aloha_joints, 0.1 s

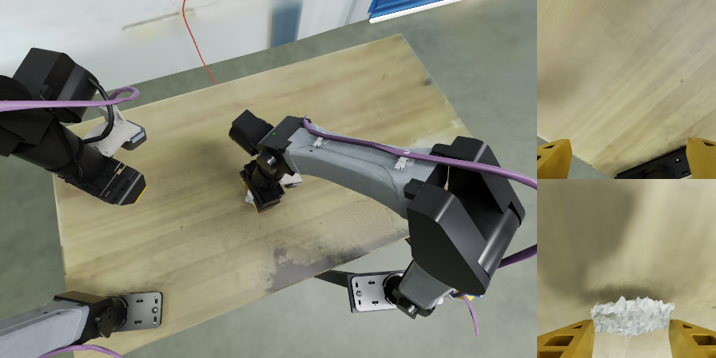R joints 45 115 78 -48 -18 113, 236 -2 30, -17 28 -94, -92 -39 5, 45. L joints -15 85 78 -82 0 16, 241 248 172, 0 0 -100, -50 -86 0, 70. Camera 88 -6 610, 31 -5 -95, -7 -100 3
[-0.258, 1.488, 1.356, -1.434, 0.002, 0.273, 0.75, 0.782, 2.014, 1.363, -0.835, -0.320, 1.976, 0.48]

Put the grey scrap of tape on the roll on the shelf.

[-0.258, 1.488, 1.356, -1.434, 0.002, 0.273, 0.76, 0.696, 1.877, 1.296, -0.853, -0.323, 1.926, 0.00]
